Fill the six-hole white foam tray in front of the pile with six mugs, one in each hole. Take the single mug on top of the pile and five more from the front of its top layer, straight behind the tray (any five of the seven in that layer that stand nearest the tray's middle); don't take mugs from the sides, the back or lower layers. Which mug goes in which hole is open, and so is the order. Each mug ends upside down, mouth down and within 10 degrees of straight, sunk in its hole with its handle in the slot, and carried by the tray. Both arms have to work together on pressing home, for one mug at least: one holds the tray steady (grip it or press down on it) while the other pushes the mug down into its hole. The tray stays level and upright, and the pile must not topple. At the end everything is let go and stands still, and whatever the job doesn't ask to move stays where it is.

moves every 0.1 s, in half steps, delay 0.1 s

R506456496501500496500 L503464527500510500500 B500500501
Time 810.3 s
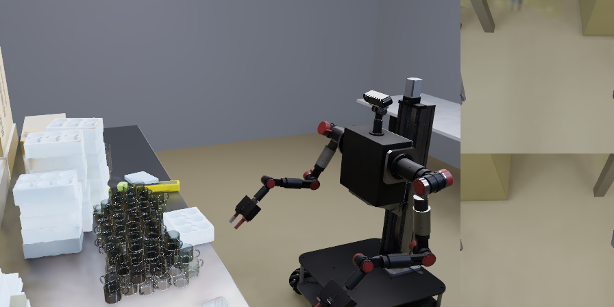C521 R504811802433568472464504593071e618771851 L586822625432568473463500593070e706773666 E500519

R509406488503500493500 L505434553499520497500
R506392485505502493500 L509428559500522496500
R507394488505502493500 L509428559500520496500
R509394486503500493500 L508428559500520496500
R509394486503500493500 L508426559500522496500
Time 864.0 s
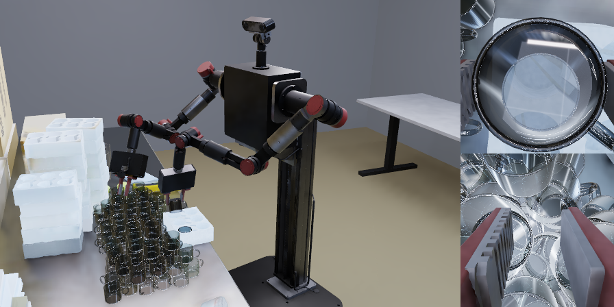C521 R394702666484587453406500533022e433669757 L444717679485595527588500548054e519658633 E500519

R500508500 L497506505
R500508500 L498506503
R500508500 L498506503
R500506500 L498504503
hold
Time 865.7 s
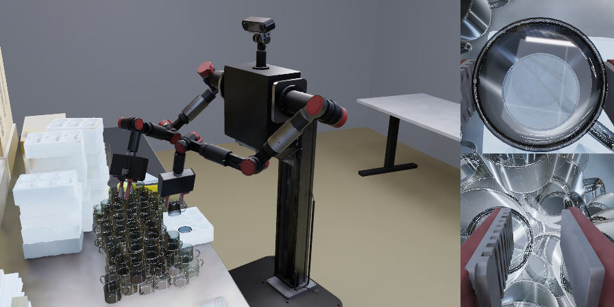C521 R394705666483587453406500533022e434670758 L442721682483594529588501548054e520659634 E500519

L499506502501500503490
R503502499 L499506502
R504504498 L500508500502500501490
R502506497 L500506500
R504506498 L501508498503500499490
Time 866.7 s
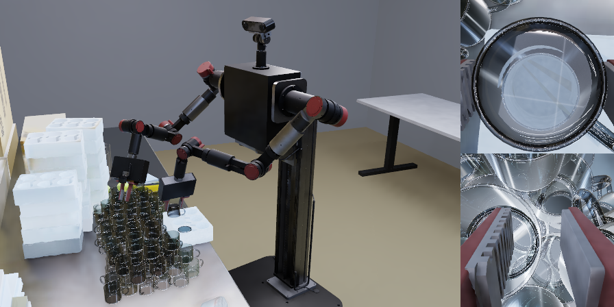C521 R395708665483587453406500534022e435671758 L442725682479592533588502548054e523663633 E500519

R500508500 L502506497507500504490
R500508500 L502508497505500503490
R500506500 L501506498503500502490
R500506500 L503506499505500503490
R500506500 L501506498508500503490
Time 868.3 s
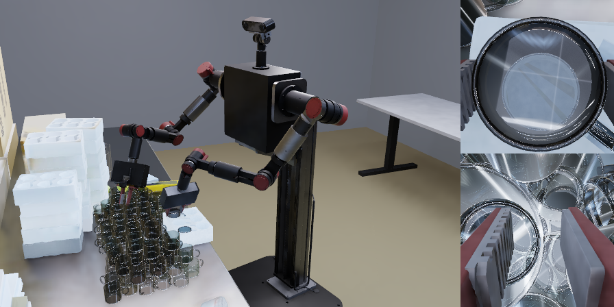C521 R395712665483587453406500533018e437672759 L442729680473585545588502548057e531670628 E500519

R500500500500500500493 L500500500500500500510
L500500500
hold
hold
R500492500 L500490500
R500484500 L500480500
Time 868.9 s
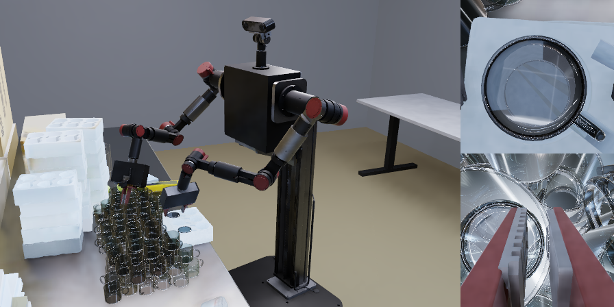C521 R395712665483587453406500533009e437672759 L442729680473585546588502548069e531670628 E500519

R500476500 L500470500
R500470500 L500464500
R500466500 L500458486509498504500
R500462500 L498454470517496507500
R500458500 L498450463518494505500
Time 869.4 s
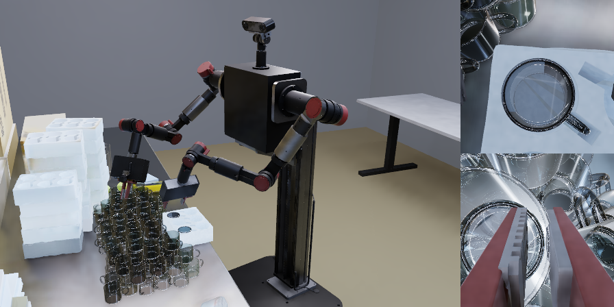C521 R395706666483587454406500533009e435670758 L442719679471582550587502549069e532671627 E500519

R501456498 L498444463518494505500
R510468499501510488500 L498458474520496506500
R518480502504520476500 L498476484520496506500
R521482502503522473500 L499478487518494505500
R520482499503524473500 L499478487518496505500
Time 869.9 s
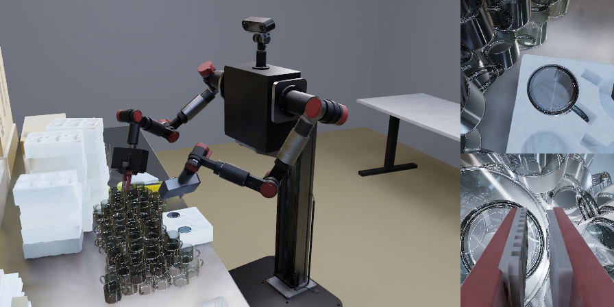C521 R398697666489589456410510543009e433666753 L442708671464570562585497553069e537674621 E500519

R522484500503524473500 L499480487520496506500
R521484502502524475500 L498478489520494506500
R519484501502524475500 L498478489518494505500
R522482500502522472500 L498478489520496506500
R521482502502522472500 L498478489520496506500
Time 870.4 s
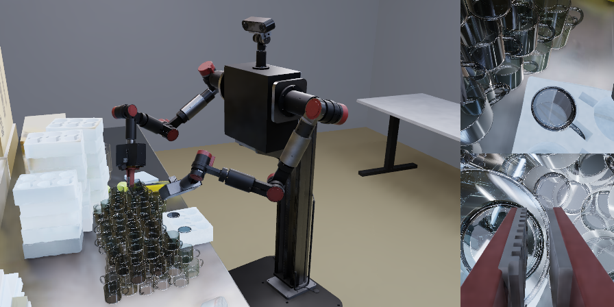C521 R403693666502591460428529563009e433663746 L441702668458555572583492555069e541676619 E500519

R521484502503524473500 L498478489518494505500
R521484502503524473500 L499478490518496505500
R520482499503524473500 L499478490520496506500
R520482499503524473500 L498478489520494506500
R521482502502522475500 L498478489520494506500
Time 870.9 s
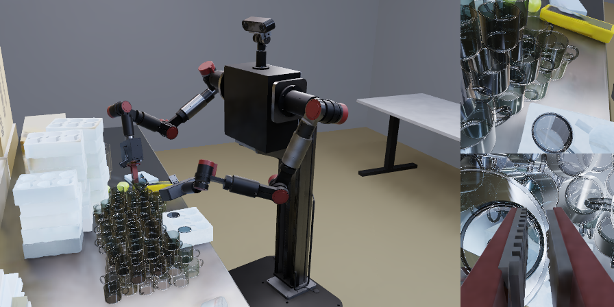C521 R409689666516590460455543578009e433660742 L441696665452538579581486557069e545678619 E500519

R521484502502522475500 L498476489520496506500
R521484502503524473500e513496485 L498476489518496505500
R521482502502524472500e514498486 L497476491518494505500
R522482500502524472500 L497478491520494506500
R522484500503524473500 L497478491520496506500
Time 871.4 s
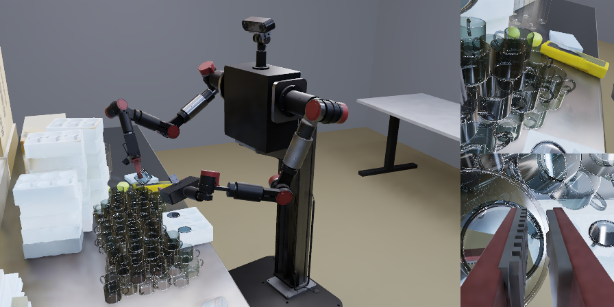C521 R414684667529585457486548586009e435658739 L440690662446521582580481557069e548680620 E500519

R522484500502522475500 L497476491518496505500
R521484502502522475500 L497474491520496506500
R521482502503524473500 L497476491520496506500
R522482500502524472500 L497476491520494506500
R520484499502524472500 L497476491520494506500
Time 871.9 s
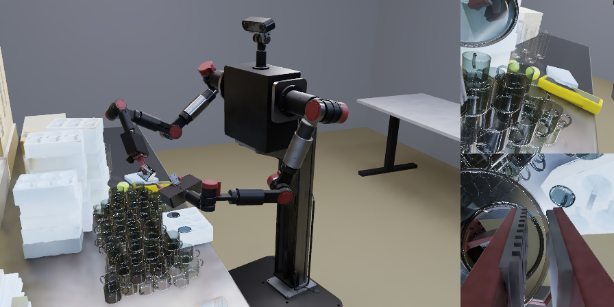C521 R420680667539578451519545587009e438659737 L439683659442502581578475557069e548680622 E500519

R519484501503524473500 L496476492518496505500
R521482502503522473500 L496476492518496505500
R521484502503522473500 L497474491520496506500
R522484500502524475500 L497474491520496506500
R522482500501524474500 L496476492520494506500
